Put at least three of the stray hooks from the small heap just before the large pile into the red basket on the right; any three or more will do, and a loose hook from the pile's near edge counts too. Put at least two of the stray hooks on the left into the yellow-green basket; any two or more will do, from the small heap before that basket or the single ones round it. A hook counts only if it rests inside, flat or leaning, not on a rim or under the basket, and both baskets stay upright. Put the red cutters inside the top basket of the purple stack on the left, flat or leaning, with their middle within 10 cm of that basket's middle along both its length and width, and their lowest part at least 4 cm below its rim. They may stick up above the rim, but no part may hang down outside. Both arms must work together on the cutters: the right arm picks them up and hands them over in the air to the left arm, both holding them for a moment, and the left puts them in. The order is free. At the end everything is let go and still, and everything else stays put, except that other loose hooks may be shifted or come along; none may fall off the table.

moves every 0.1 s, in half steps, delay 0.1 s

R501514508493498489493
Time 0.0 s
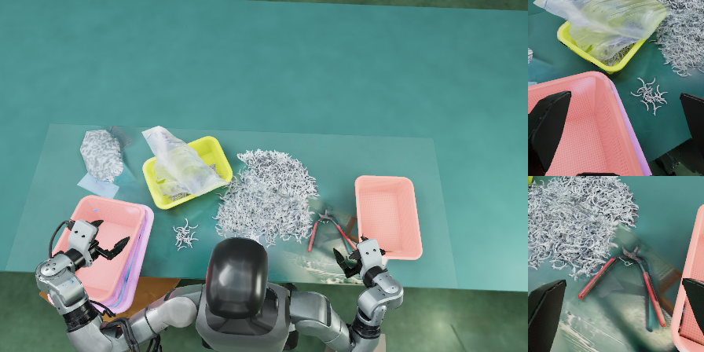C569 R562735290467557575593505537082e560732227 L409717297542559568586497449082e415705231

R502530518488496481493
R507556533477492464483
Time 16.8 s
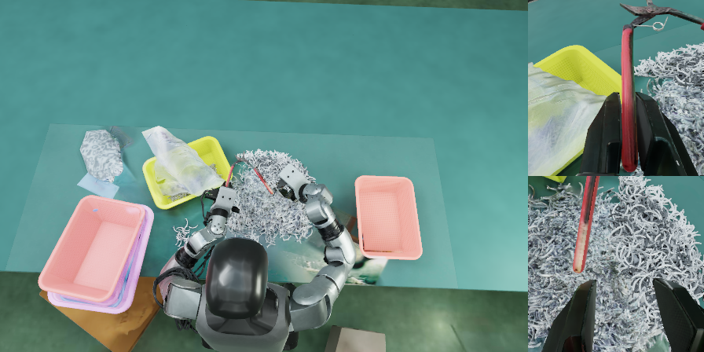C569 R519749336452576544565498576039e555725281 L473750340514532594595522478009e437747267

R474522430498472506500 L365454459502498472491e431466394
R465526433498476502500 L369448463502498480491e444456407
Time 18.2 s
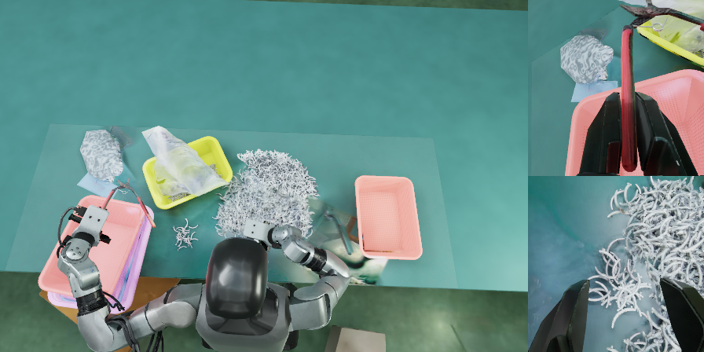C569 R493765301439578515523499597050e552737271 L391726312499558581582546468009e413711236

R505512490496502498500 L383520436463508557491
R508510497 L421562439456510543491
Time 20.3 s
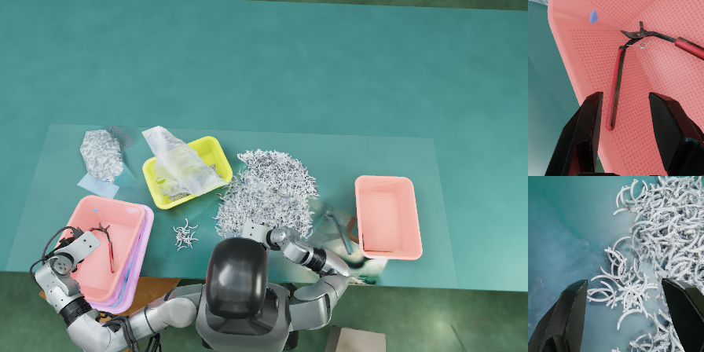C569 R493767300440579515523499597051e552737271 L376741293487581556559552438034e414708233

R506506497 L634460551526490454500
R506506497 L642486552516488457500
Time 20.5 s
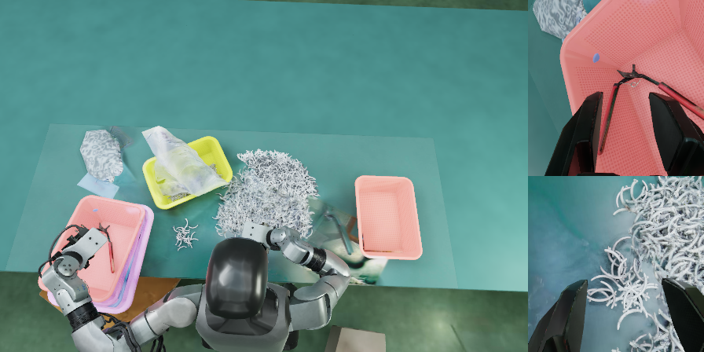C569 R493767300440579515523499597051e552737271 L387736297497576565566550444034e416709229

R504504498 L642502548509488459500
L639518538501486462500
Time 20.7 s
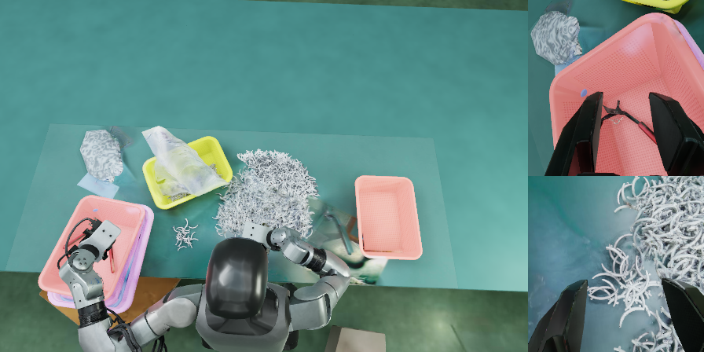C569 R493767299440579514523500597051e552737271 L400735303505572570573545449034e416710229

L634530531495484463500
L609556511485478469507
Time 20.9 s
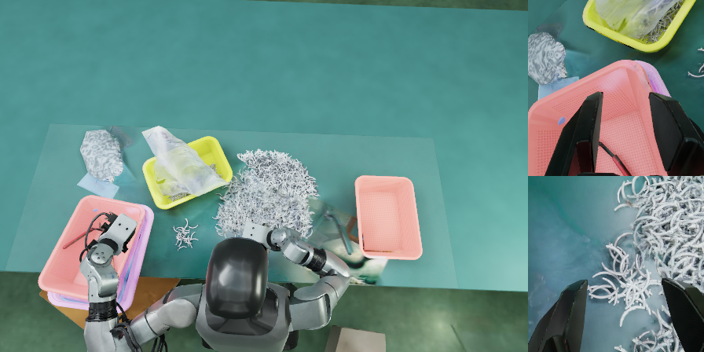C569 R493767299441579514523500597051e552737271 L416735309512567573581536454034e415713232

Re508492505 L585576491476474472507
Re508490505 L558590473468472477510
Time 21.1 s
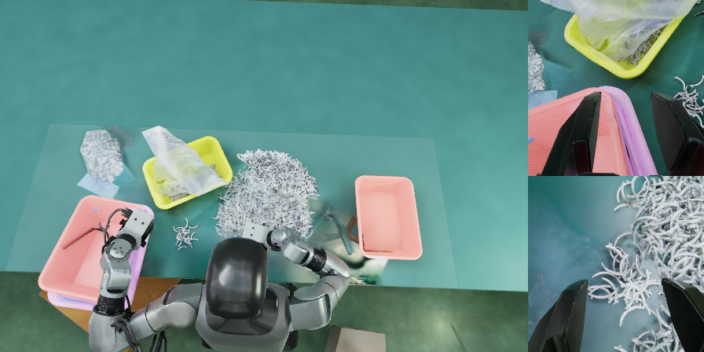C569 R493767300441579515524500597051e552737271 L422738310513567573585530457038e414716235

L547594466465474481506
L542598459463472481509e501514512
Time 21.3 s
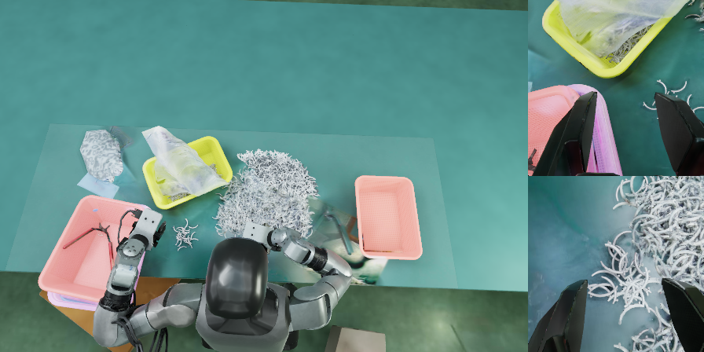C569 R493767299441579515524500597051e553736271 L429746309511572569591520464045e414720239

L542598459465472481507e501508506
L543592463467472481510
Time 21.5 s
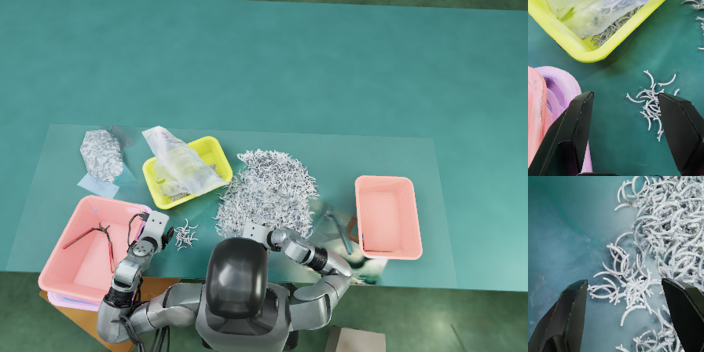C569 R493767299440579515524500597051e553736271 L432754307510577563594513469051e414722240

L543584469471472482506
L532568473475478484505
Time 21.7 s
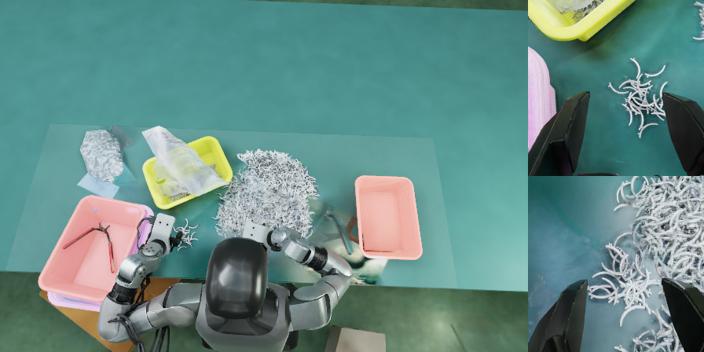C569 R493767300440579515524500597051e553736271 L436760305509580559597506476056e414723241

L520552476479484488500
L506530480486490495500
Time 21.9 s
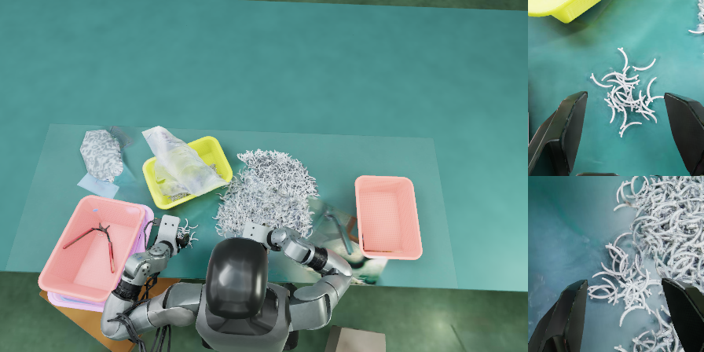C569 R493767300440579515524500597051e553736271 L438764304510582556598502480058e415725242

L499518486490496497500
L497510488494498500500
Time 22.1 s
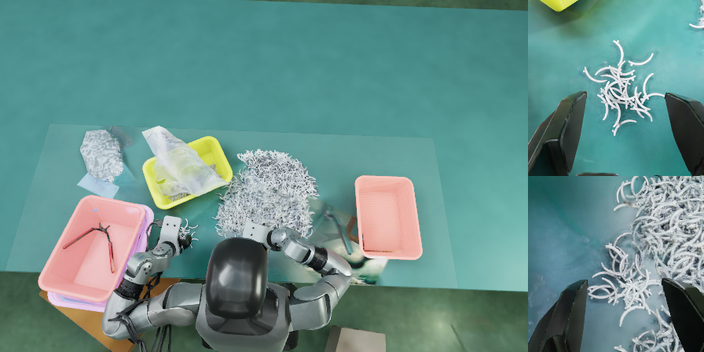C569 R493767300441579515524500597051e553736271 L439766304510583554598500482058e415725242

L495508490494498500500
L493506491494498501500
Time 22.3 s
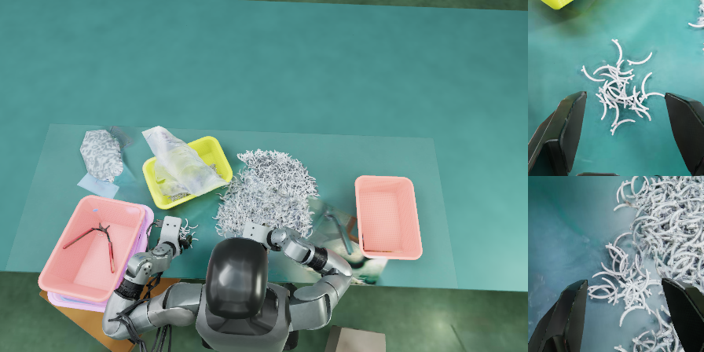C569 R493767300441579515524500597051e553736271 L439766303510584554598500482058e415725242

L495506492
L495506490
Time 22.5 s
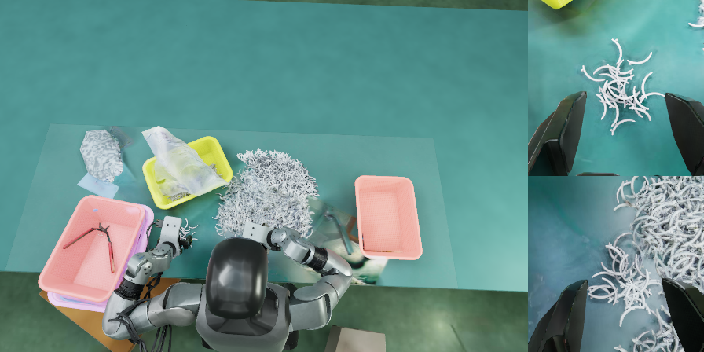C569 R493767300441579515524500597051e553736271 L439766303510584554598500482058e415725242

L495506490
L495506492
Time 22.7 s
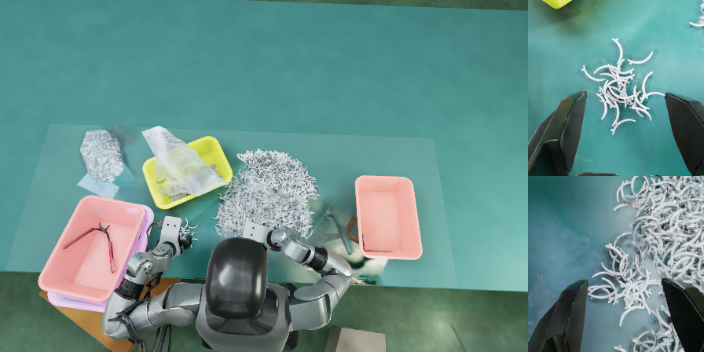C569 R493767300441579515524500597051e553736271 L439766303510584554598500482058e415725242

L495506492
L495506492
L495506492
L495506492
L493506491
L493506491
L495504494
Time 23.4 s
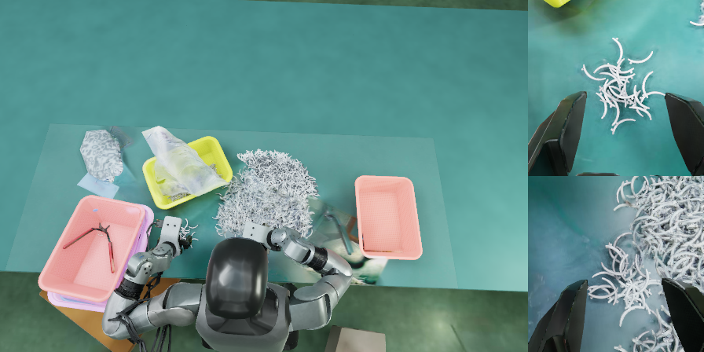C569 R493767300441579515524500597051e553736271 L439767303510584553598500482058e415725242

L497502494
L497502494
L497502494
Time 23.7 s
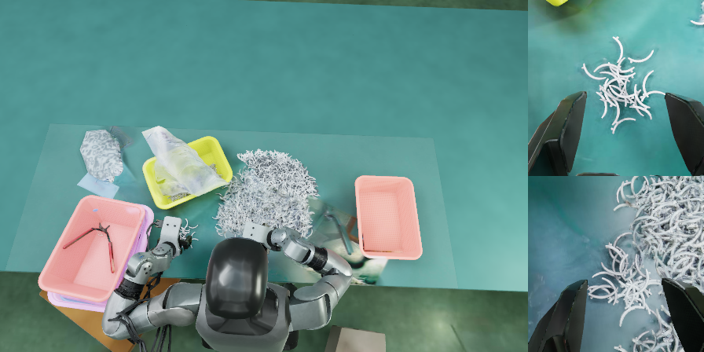C569 R493767300441579515524500597051e553736271 L439767303510584553598500482058e415725242

L495502494
L494502496
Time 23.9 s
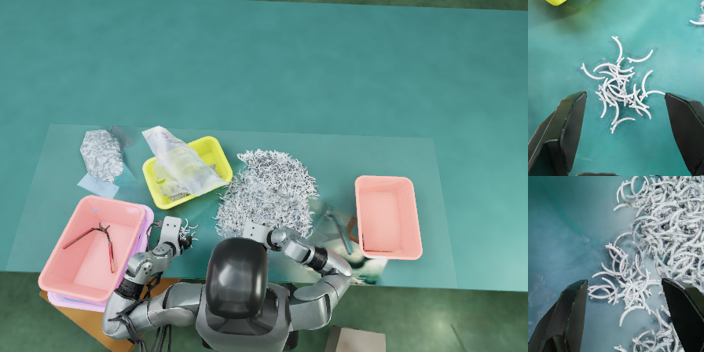C569 R493767300441579515524500597051e553736271 L439767303510584553598500483058e415725242

L496502496
L498502496
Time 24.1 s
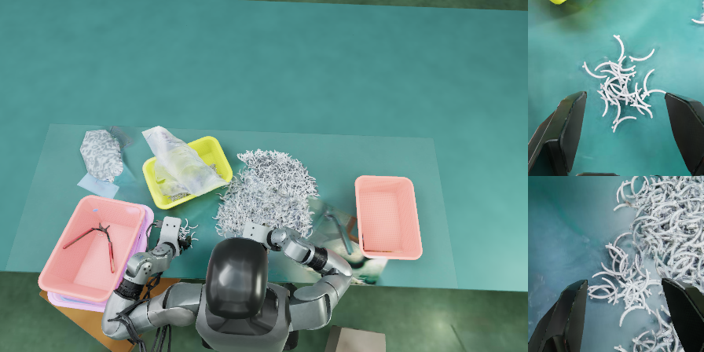C569 R493767300441579515524500597051e553736271 L439767303509584553598500483058e415725242

L498504496
L498502496
R488518501 L500518502
R478534504500500498500 L501534506498498500500
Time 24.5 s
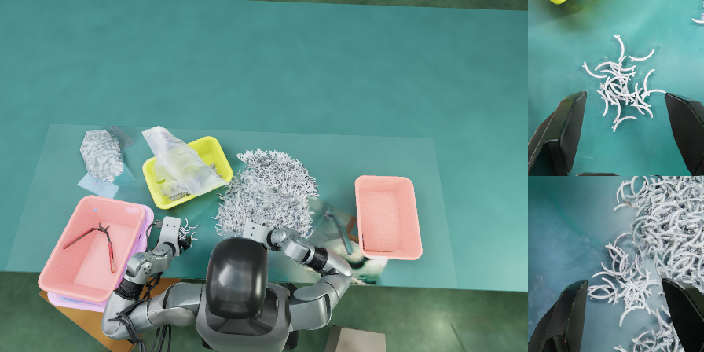C569 R493768299440579514524500597051e553736271 L439767303510585553598500483058e415725242

R472552504 L501556510498496500500
R476562502500502496500 L501572508496494502500
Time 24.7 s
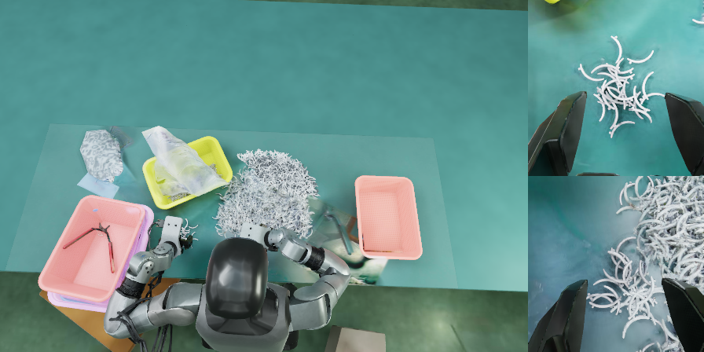C569 R491771300440579514523501597051e551737271 L440770304510584553599499483058e416727243

R486552501 L498564502
R494542498 L496550496
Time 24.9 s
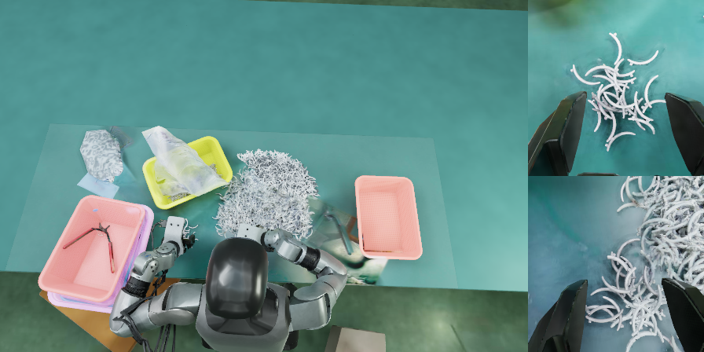C569 R488777300442580514524500597051e549739271 L440776305509585553599498485058e418731243

R500526498 L495532494
R500518498 L496522496
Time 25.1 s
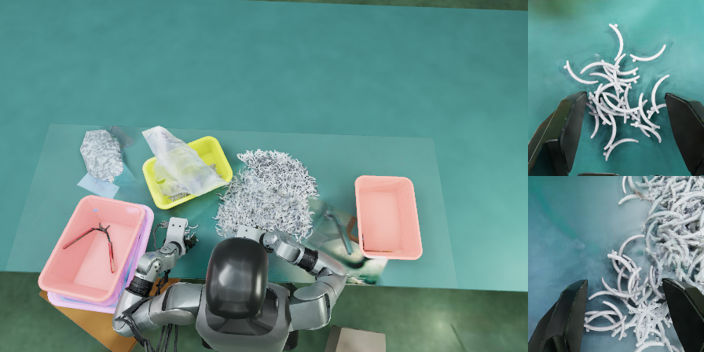C569 R488779300441579515524499597051e549739270 L440779305509585552599499485058e418732243

R500512494 L496512496
R505512492 L499510492
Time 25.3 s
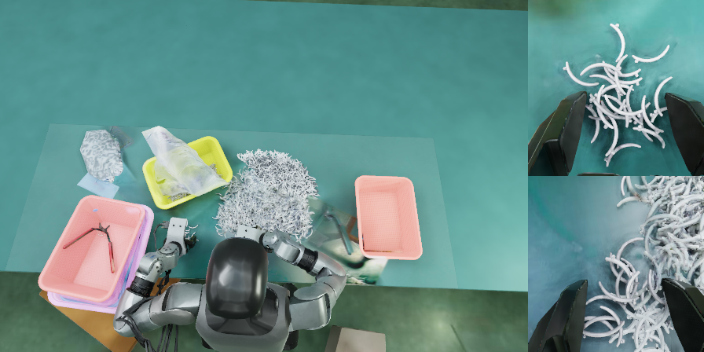C569 R488779300441579515524499597051e549739270 L440779306508584553599500485058e419732243

R507512493496500496460 L499510490496500500460
R507512493496500496460 L499510490496500500460
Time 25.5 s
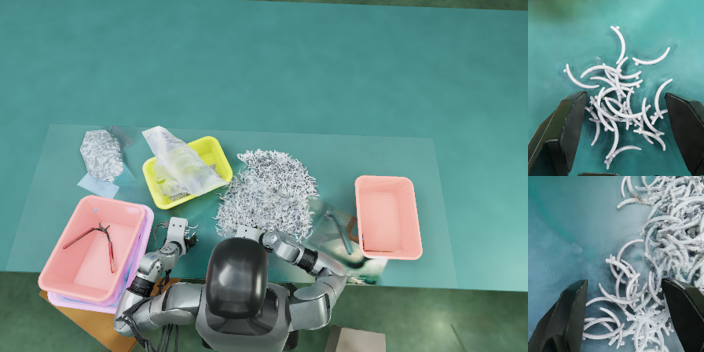C569 R487779300440579515523499597045e549739270 L440779306508584554599500485054e419733243

R508512495496502496461 L499510490496500500460
R509512493494502496480 L497510488494500501460
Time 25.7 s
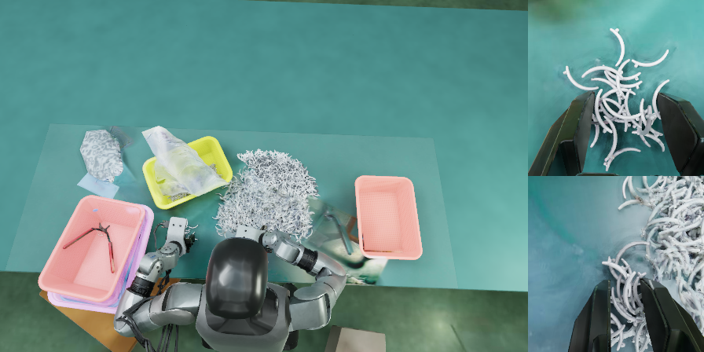C569 R487779300440578515523498597019e549739270 L440779306509584554599499485046e419733243

R509512493494502496481 L497510488494500501460
R509512493494502496481 L497510488494500501460
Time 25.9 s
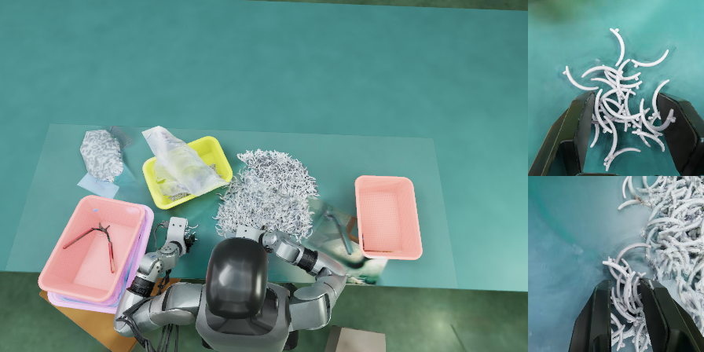C569 R487779301440578515523498597019e549739270 L440779306509584554599499485046e419733243

R506498495494502496490 L497498490
R506484497496502496490 L497484492
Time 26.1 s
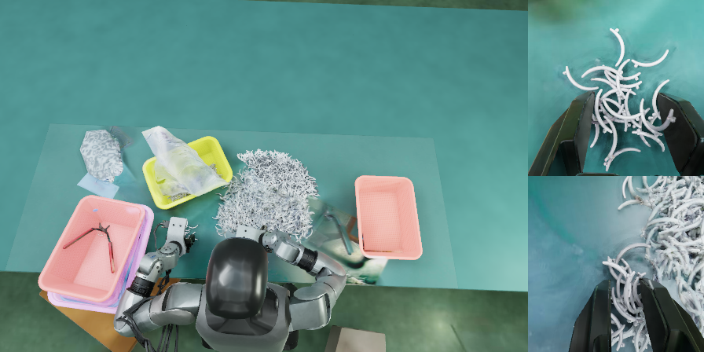C569 R487779301440579515523498597019e549739270 L440779306509584554599499485046e419732243

R512454499496502498490 L496456498496504502490
R510426501500502504490 L499430510500508502490
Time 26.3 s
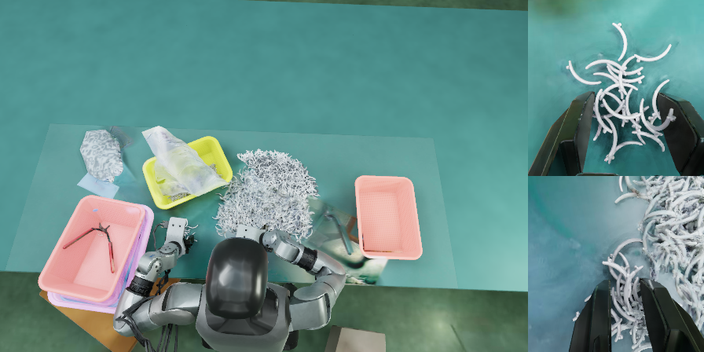C569 R489777301442580515524499597019e549738272 L439777305508585552599500485046e417731244

R518428500499502508490 L501430514502512502490
R522442496499502508490 L505442514502512500490
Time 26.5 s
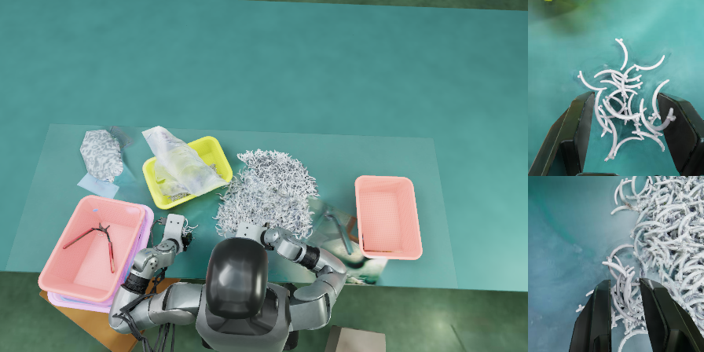C569 R490771301442580515524499597019e550737272 L439772307508585552598501482046e416729246

R516466497500500506490 L503468506502508500490
R504484496 L502486502
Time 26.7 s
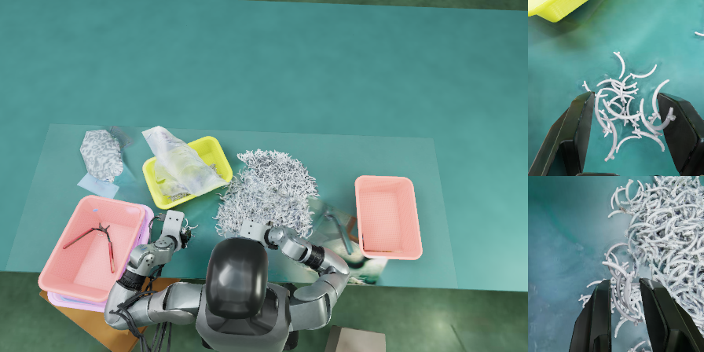C569 R492766301440578516525499597019e552736273 L440766308510584553598502478046e415726248

R500496496
hold
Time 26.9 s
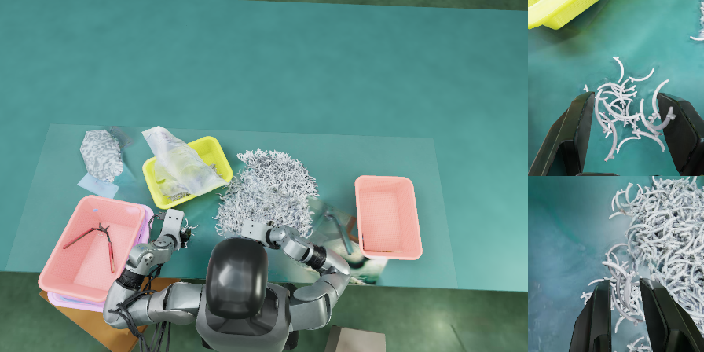C569 R492766301440578516525500597019e552736272 L440766308510584553598502478046e414726248

hold
hold
hold
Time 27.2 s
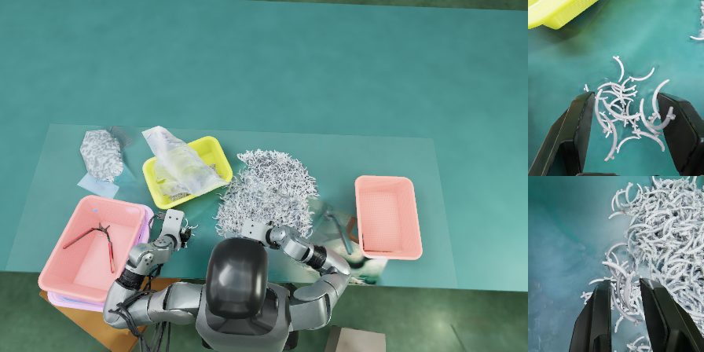C569 R492766301440578516525500597019e552736272 L440766308510584553598502478046e414726248

hold
hold
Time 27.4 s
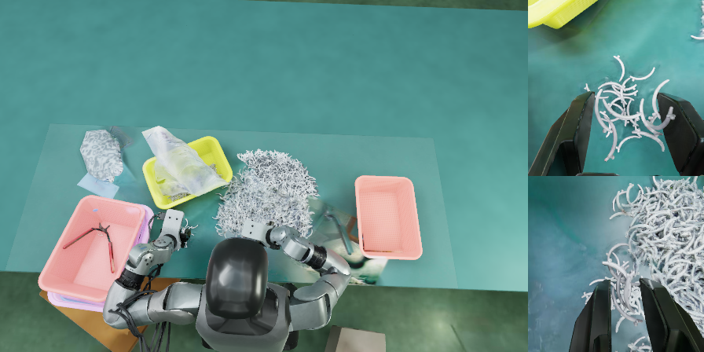C569 R492766301439578515525500597019e552736272 L439766308510584553598502478046e414726248

hold
R526488506500504502504 L500480520508502503504
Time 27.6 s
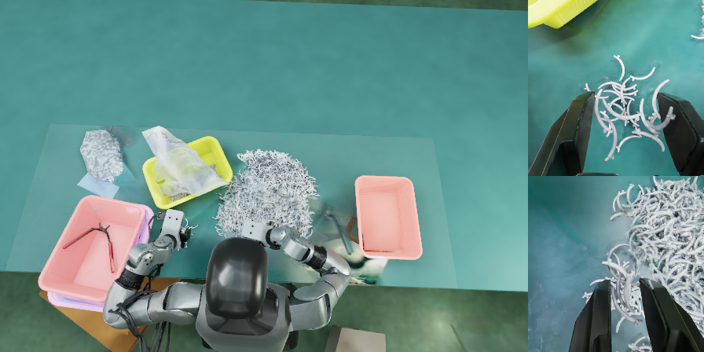C569 R492766301439578515525500597019e552736272 L439766308510584553598502478046e414726248

R549478512498506504500 L503460540518506505500
R591458522497512508500 L497436578529510508500
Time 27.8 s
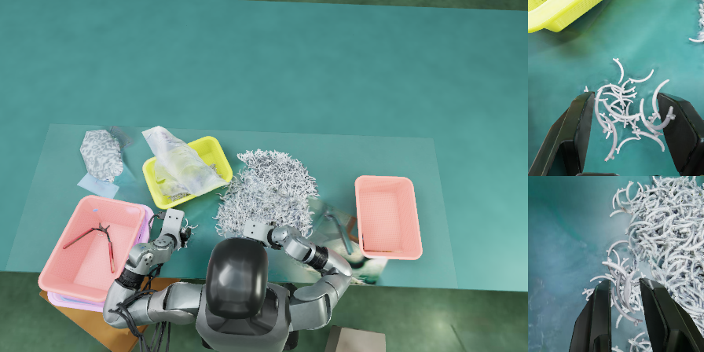C569 R497765301440578516527501596019e556734270 L440763311510582556597504476046e414725250

R612444525499516512500 L491424606535510509500
R632442529501524510500 L473440630532506505500
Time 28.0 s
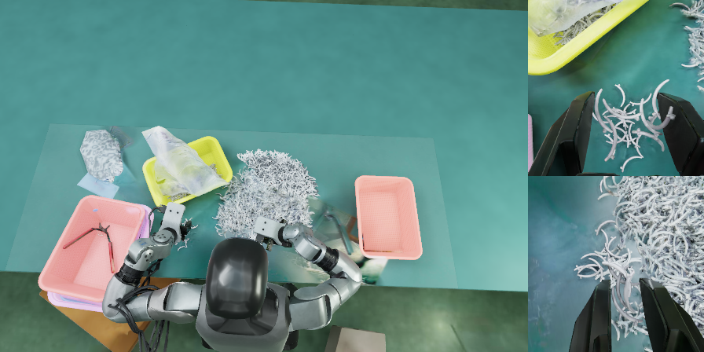C569 R504763302439578516530503595019e560731267 L441758317512577562596507473046e414724253

R634442531503530510500 L459466635522500500500
R644454532505540506500 L449508626506496499500
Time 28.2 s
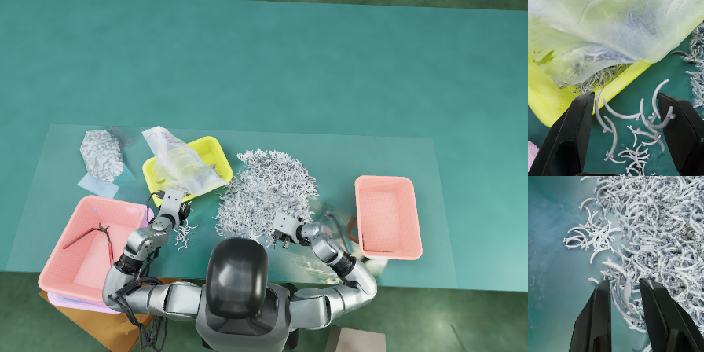C569 R519758304439577521539506592019e568726258 L440751332515569571595509471046e414722262

R650464531506548504500 L450534612496494500500
R654470529508552501500 L457576581478492502500
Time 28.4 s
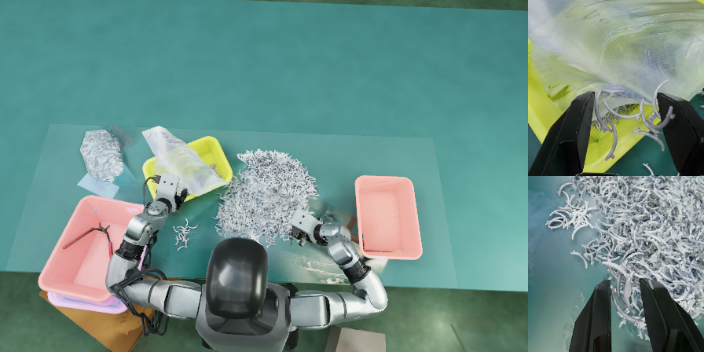C569 R528756305441576526548507588019e570723253 L438751340516567572596508472046e415722267

R660472529508556499500 L465604557465492505500
R664476528508556497500 L471604534463492507500
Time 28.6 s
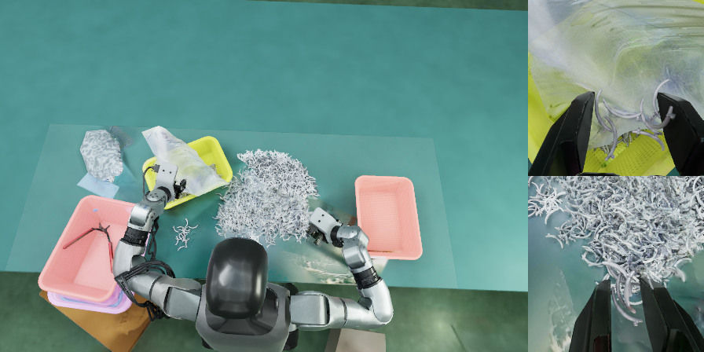C569 R541755306445576535560507579019e572721247 L436756348517571568596504472046e419722275

R668478526506558495500 L470594522467492509500
R671482522504558494500 L473562510477494510500
